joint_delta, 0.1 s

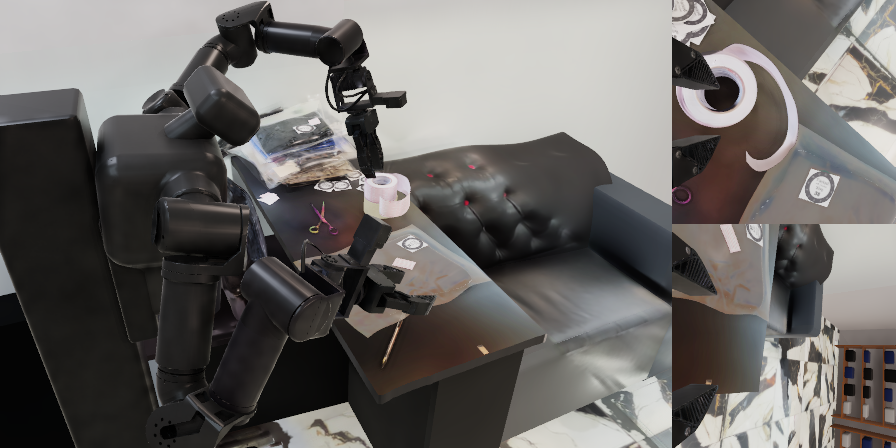R joints 11 -25 -49 -161 -77 86 -9, 383 -263 150, 85 26 -46, 30 -96 0, 82. L joints 52 128 67 -98 103 73 -5, 486 235 135, 21 -19 -96, -69 -72 -1, 45. Camera -24 -1018 844, 26 80 -54, 95 -30 0

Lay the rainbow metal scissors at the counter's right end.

R376172781633090247069487 L420410471440550499553501
